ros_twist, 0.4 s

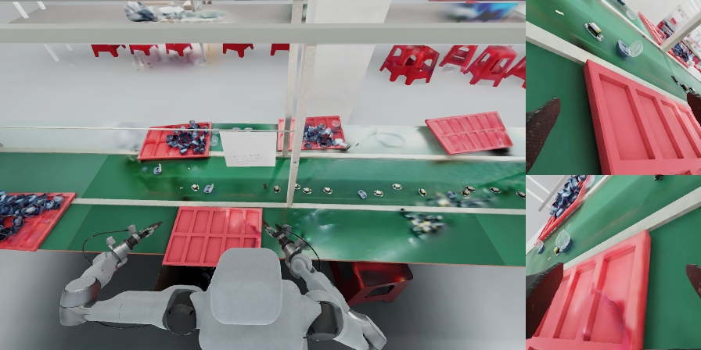R 461 -47 98, 81 51 -31, 18 -70 -69, 95. L 441 569 100, 81 -53 -26, -22 -68 70, 95. Camera -88 -46 1231, 62 3 -79, 4 -100 -1

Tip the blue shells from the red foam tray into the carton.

right_twist: {linear: {x: 0.003, y: 0.000, z: -0.003}, angular: {x: -0.01, y: 0.02, z: -0.01}}
right_gripper: {position: 0.100}
left_twist: {linear: {x: 0.003, y: -0.002, z: 0.002}, angular: {x: -0.01, y: 0.00, z: 0.00}}
left_gripper: {position: 0.100}
